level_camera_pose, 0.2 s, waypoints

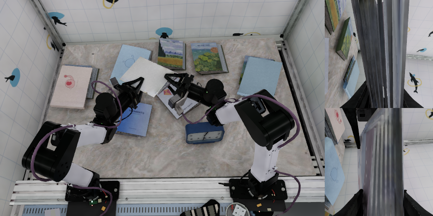R -21 741 532, -89 -12 44, 12 -99 -3, 39. L -120 752 533, 60 1 80, -8 -99 8, 24. Camera 943, -5 87 49, 100 5 0
R495685383411488544512401497039 L470688383560501580492401508024

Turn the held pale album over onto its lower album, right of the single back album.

R495682382411484544514401493000 L470689383560502580492401509038
